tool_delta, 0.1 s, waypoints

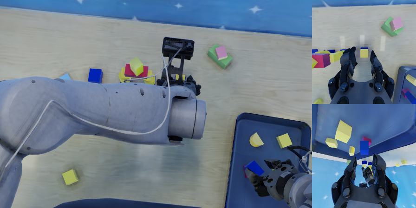R 243 944 64, -27 91 33, -77 0 -64, 45. L 59 951 290, 6 82 57, 99 0 -12, 39. Camera 1020, 0 97 23, 100 0 0

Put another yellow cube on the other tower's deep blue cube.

R499500500500500501501 L486465442503495490501
